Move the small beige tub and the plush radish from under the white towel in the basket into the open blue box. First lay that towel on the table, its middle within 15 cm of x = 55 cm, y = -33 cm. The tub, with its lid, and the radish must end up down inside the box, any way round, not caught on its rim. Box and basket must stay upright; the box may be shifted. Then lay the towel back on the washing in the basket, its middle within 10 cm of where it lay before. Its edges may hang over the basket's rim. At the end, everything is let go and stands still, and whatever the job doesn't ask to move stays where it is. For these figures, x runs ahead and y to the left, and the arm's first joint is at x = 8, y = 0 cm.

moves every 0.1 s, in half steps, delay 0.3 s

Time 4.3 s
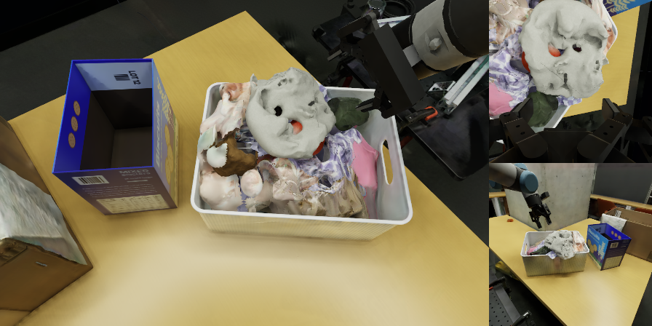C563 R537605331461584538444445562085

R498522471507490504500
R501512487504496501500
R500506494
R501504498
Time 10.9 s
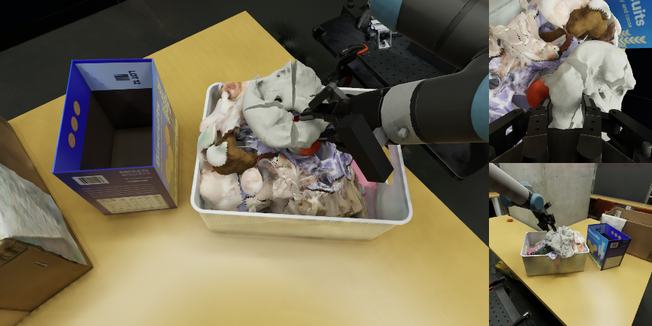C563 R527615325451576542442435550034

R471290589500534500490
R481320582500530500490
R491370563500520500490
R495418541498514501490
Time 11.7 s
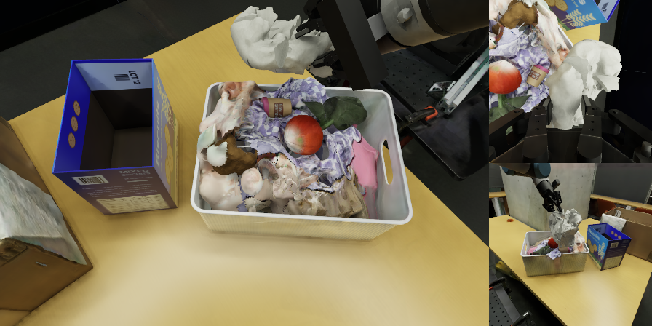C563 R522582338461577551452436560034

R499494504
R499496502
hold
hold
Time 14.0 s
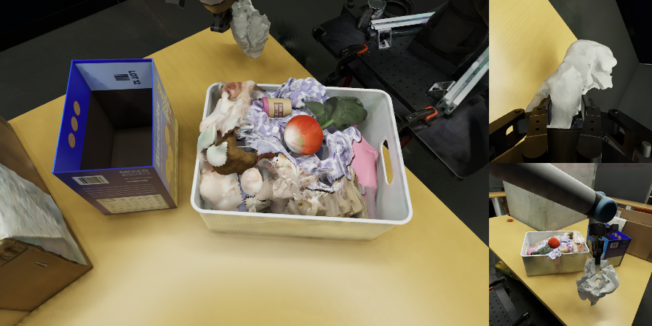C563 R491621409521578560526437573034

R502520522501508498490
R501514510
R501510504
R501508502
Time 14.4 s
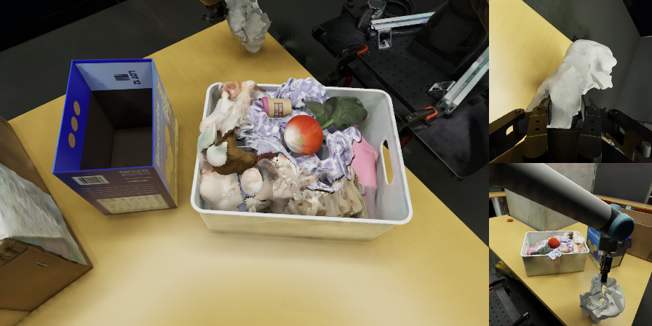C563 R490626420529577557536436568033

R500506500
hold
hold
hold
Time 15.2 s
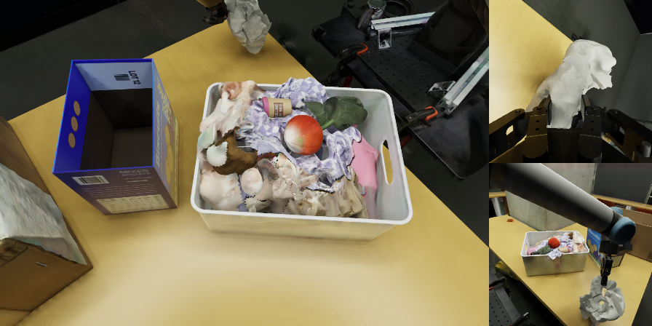C563 R490628420530576557535435568033

hold
R496508493499500502490
R490518486497500503490
R486526481495500504490
R485536477493500504490
R486534479492500502490
R485538477492500502490
R483538478492500502490
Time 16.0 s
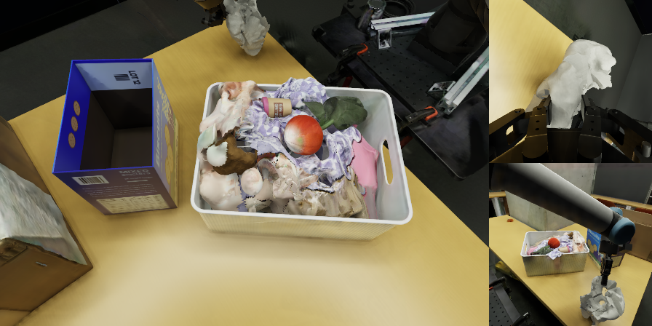C563 R489629419529577556536436568033

R483542476492500502490
R483544476493500504490
R482544474493500504490
R482544474493500504490
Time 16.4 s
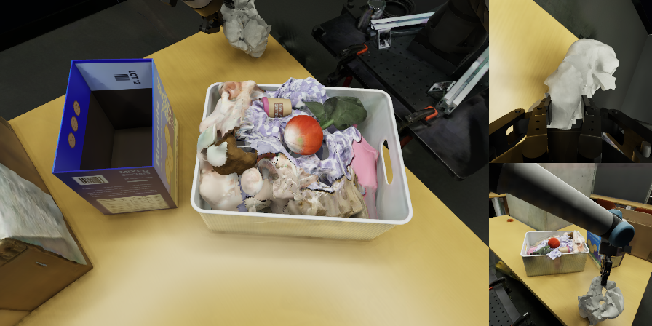C563 R487633417528579554537439570033

R482544474493500504490
R486536479494500502490
R486536479492500502490
R486538479492500502490
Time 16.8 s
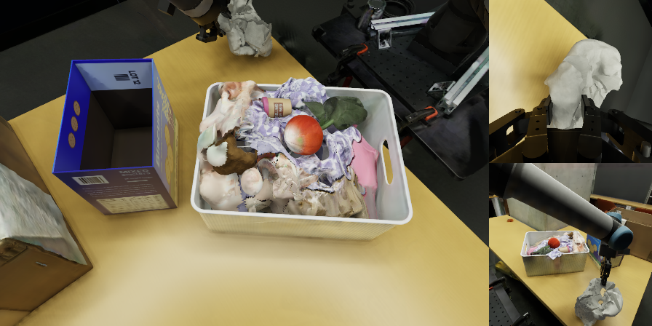C563 R485638414527581552538442572033

R483540478491500505490
R483544476491500505490
R483544476491500505490
R483546476491500505490
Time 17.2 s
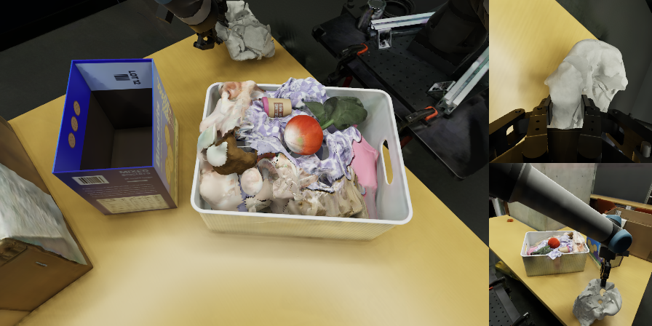C563 R483642412526583549539444574033

R485542475491500505490
R483544476489500505490
R483544476485500506490
R483546476483500507490
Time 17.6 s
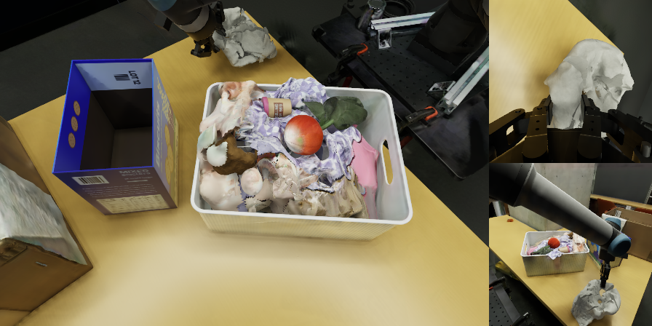C563 R481646409524585547540447575033

R485546475481500507490
R485548477481500507490
R489542482483502507490
R489544482483502507490
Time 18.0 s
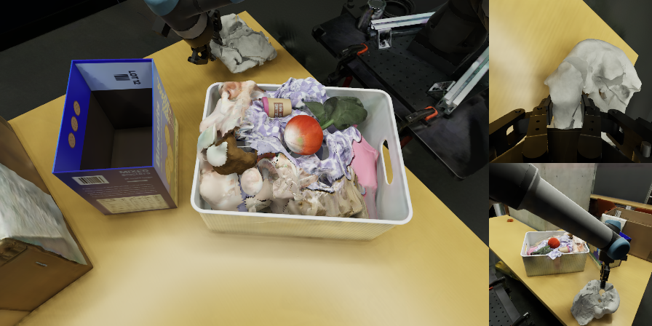C563 R478651406521589541541454579033

R489544484483502507490
R492542486483500507490
R495534489487500506523
R498526494492500502523
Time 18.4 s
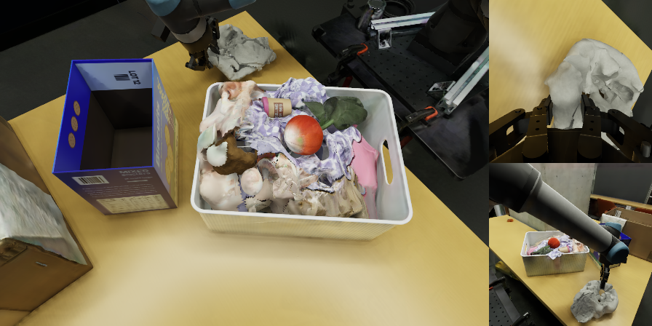C563 R476656403518592535543461581033

R501518498496500501523
R504514501498502499523
R504512501498502499516
R505510503
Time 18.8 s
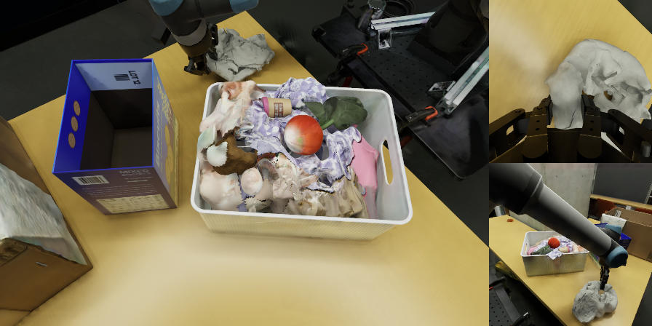C563 R475658402515594531543466583040

R505508503
R505506503
R502504501
hold
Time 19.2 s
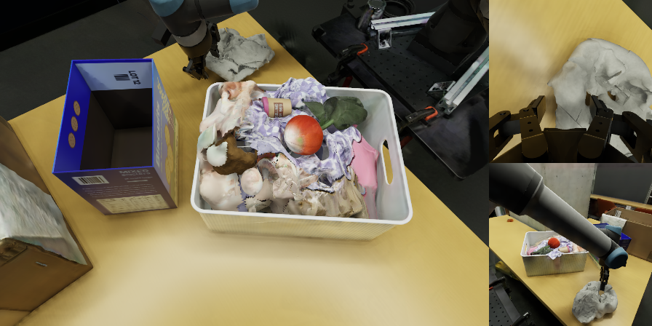C563 R475659402515594530544466583056

hold
hold
hold
R497486497
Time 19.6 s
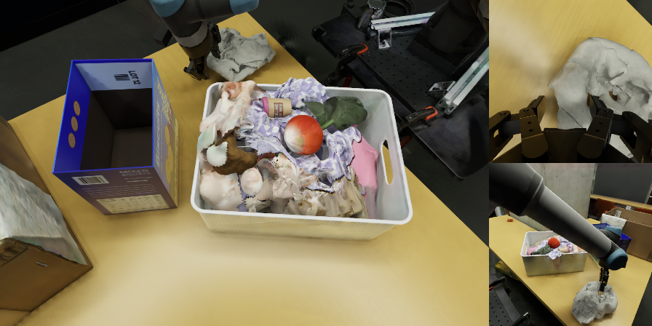C563 R476660402516594529544467583056

R496476493
R493464490
R490454486
R489448482
R489444482
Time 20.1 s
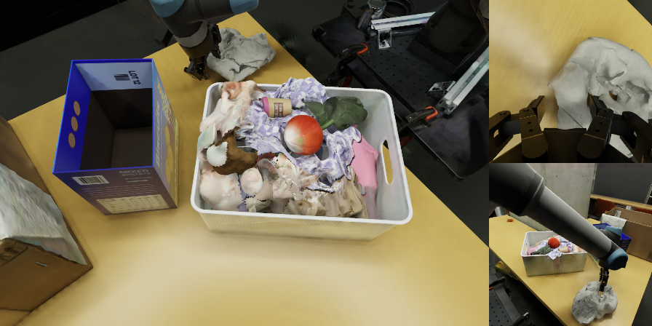C563 R476660402517594529544466583056

R488442480
R488442480
R488444480
R489456484
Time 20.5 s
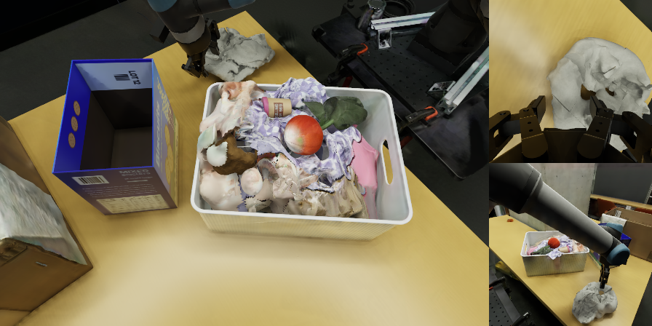C563 R475655400517594530544466583056

R490466488
R493474491
R494480493
R494482493
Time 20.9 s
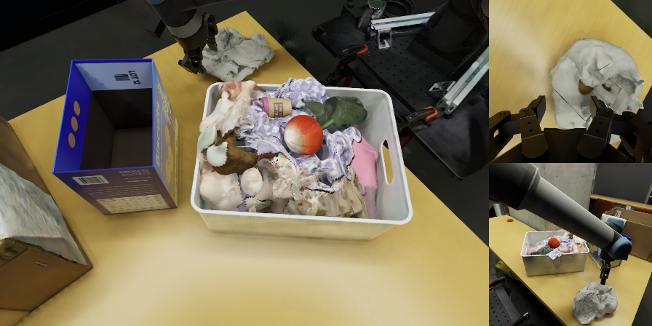C563 R474651399517594530544466583056

R495486495
R497490497
R498494499
hold
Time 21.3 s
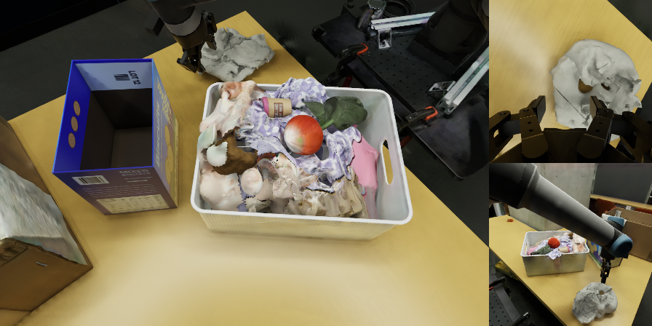C563 R474649398516594530544466583056

hold
hold
R500504500
R500504500
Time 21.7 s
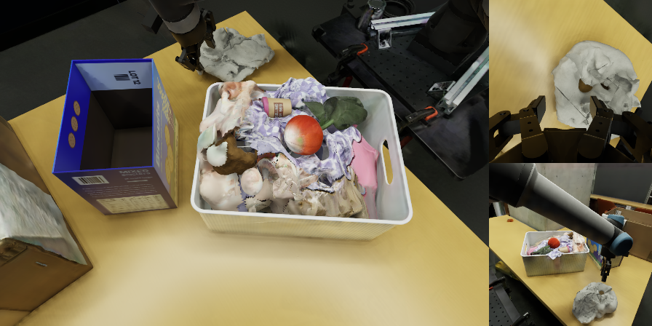C563 R474648398515594530544467583056

hold
R500504500
R502504501
R502504501
R502504501
R510482485498494501500
R532428445490484501500
R568362396480468503500
R605302354472456506500
R594328376476462505500
R610324374474460505500
R599356400481466505500
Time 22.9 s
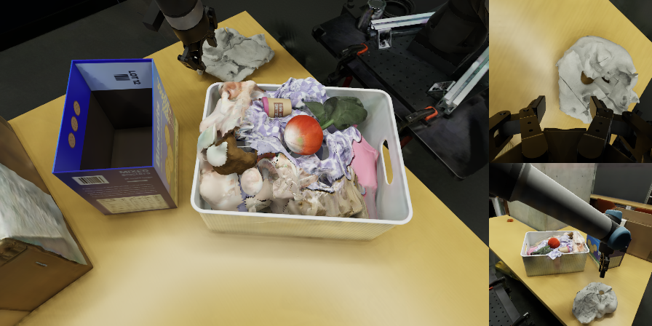C563 R478638390513596526537471588056

R575396427485474504500
R552432454490484503500
R530462475494490502500
R517480487
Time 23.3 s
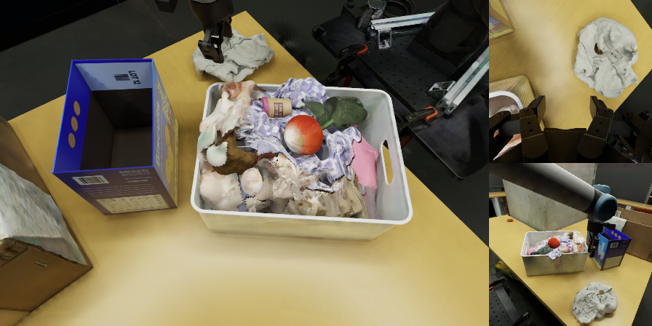C563 R490619376507598518523481595056

R509488493
R505492496
R504494499
R504496501
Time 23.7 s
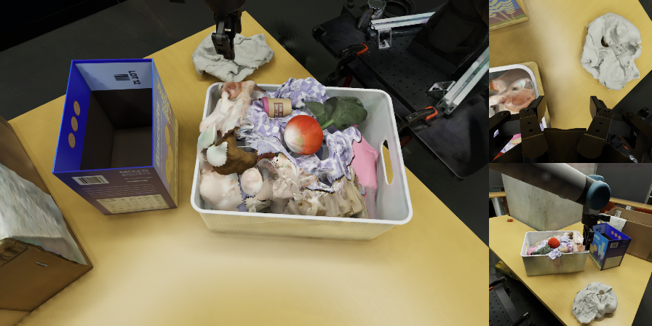C563 R493614373506599516520483597056

R502500501
hold
hold
hold
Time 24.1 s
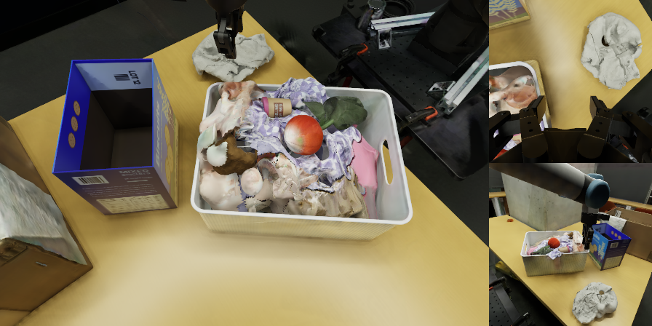C563 R493613373506599516519483597056

hold
R520508467494492502500
R570526395480470503500
R629542329469448507500
R648544315465440508500
R623534352472452506500
R585522404480466503500
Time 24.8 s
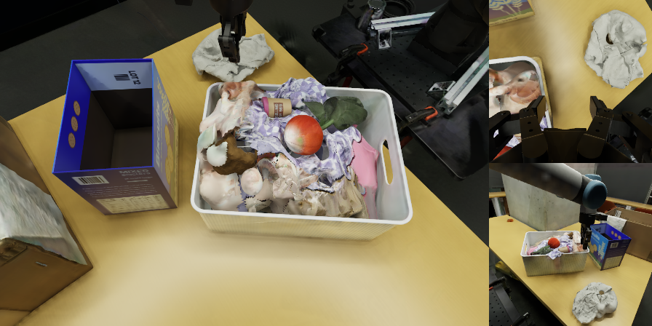C563 R498616366504599512513488598056

R549510447490482503500
R524504475494490502500
R511500489
R505500495
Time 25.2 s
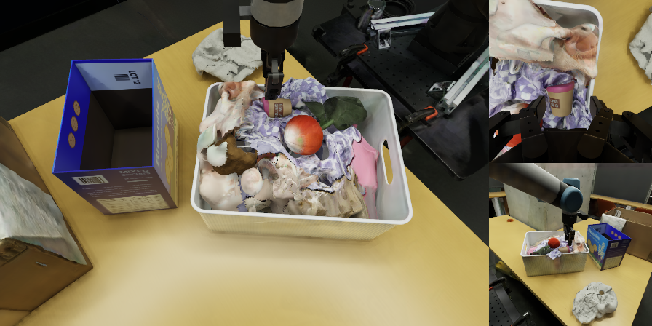C563 R512620349500600501494499600056

hold
hold
hold
hold
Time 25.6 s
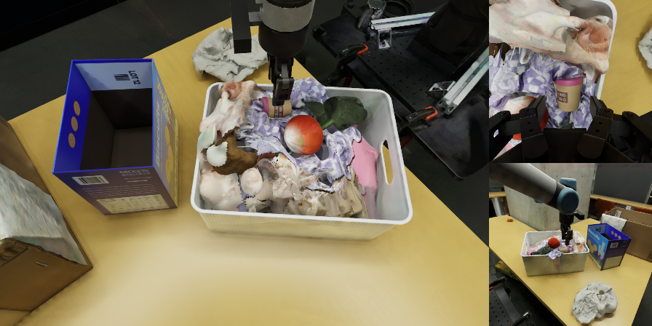C563 R513620348500600500492500600056

hold
R499512502
R499524504
R501534504
R502536506
R502542506
R500548506
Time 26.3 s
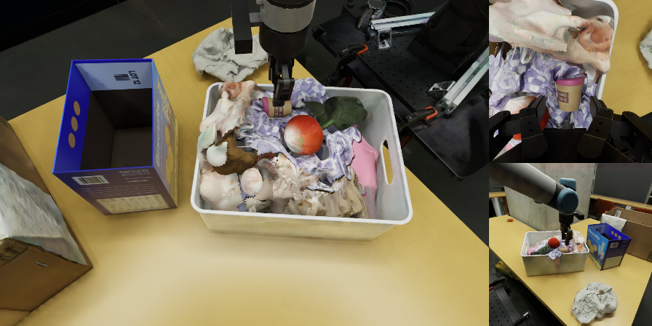C563 R513620348500600500492500600056

R499552504501502498500
R499556504
R499556504
R499556504
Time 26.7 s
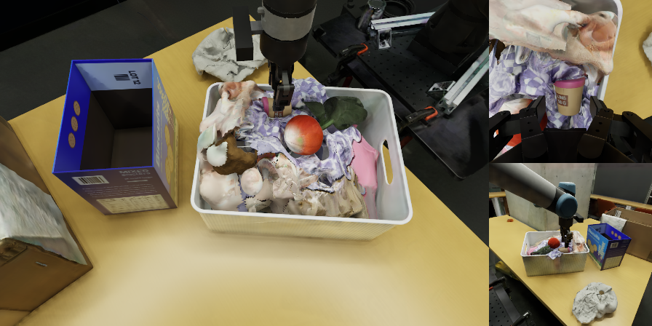C563 R514624348499600500491500600056

R500556506
R500548506
R500538506501502498460
R499526504501502498460
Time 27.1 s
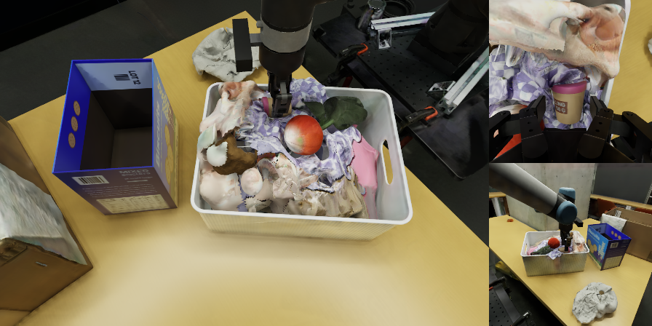C563 R514631348500600500492500600056

R499518504501500498460
R499512504
R499510504500500500460
R499510504500500500460
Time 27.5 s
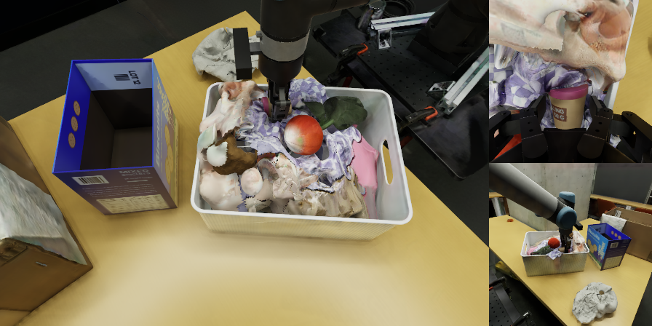C563 R514634348500600500492500600049

R499508504500502500460
R501508504
R501506504
R502504501
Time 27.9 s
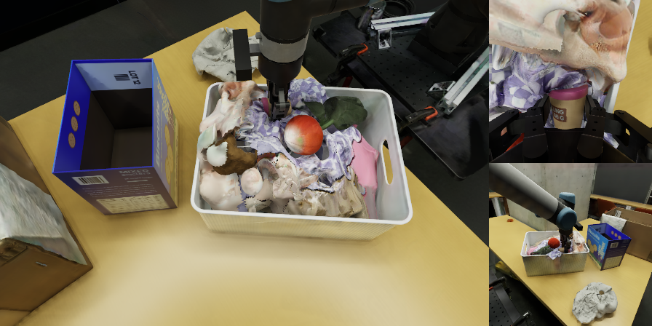C563 R513635348500600500492500600043

R502504501
R502490501
R502478501
R502466501
R501458502
R498450501
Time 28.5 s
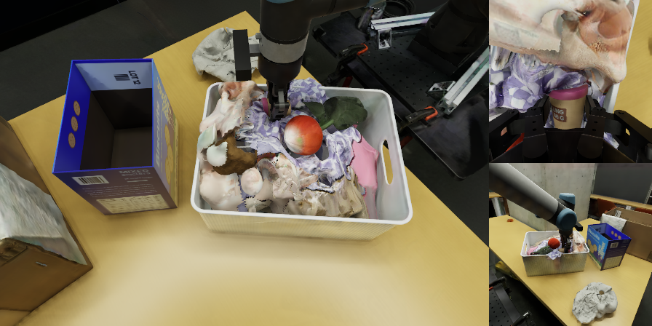C563 R513635348500600500493500600043

R498446501
R496442499
R496440499
R496438499
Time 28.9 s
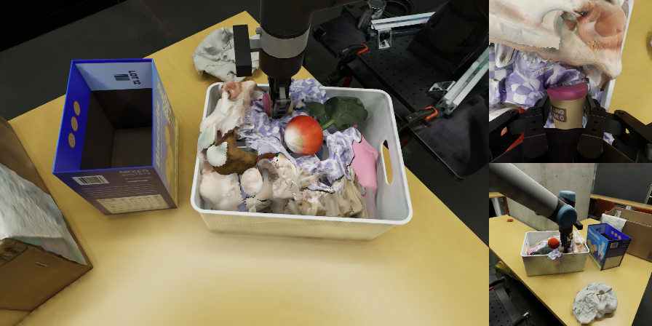C563 R514631349501600500493500600043

R496436499
R496446499
R496446499
R496444499
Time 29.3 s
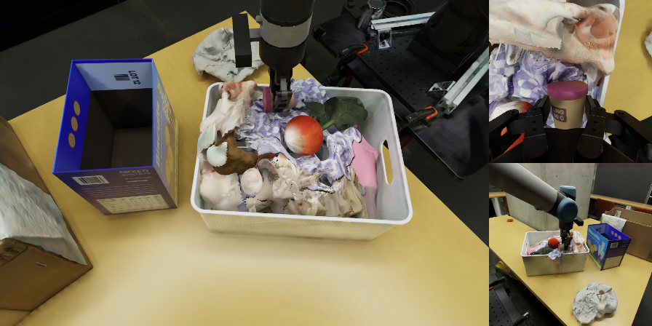C563 R514626349501600500493500600043

R496442499
R496438499
R498436499
R498438499
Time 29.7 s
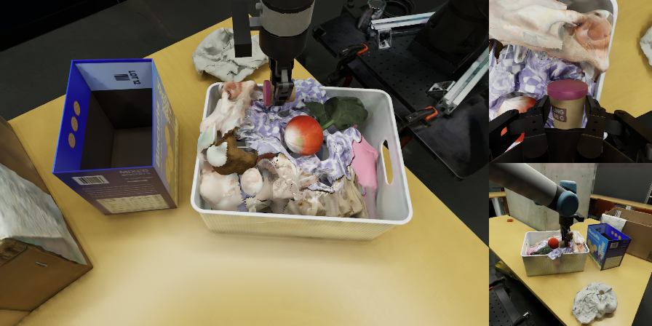C563 R514622349501600500493500600043

R498438499
R498438499
R498442499
R498454499
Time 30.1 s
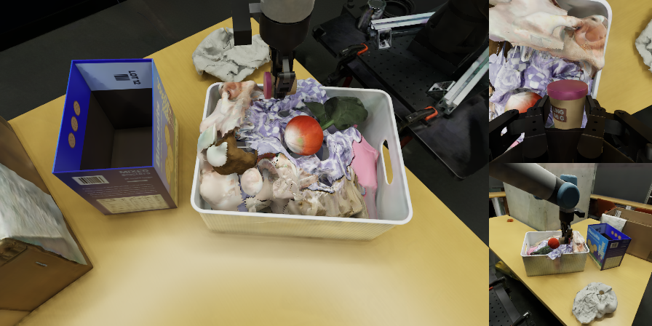C563 R514615349501600500493500600043

R498464499
R498474499
R498480499
R498484499
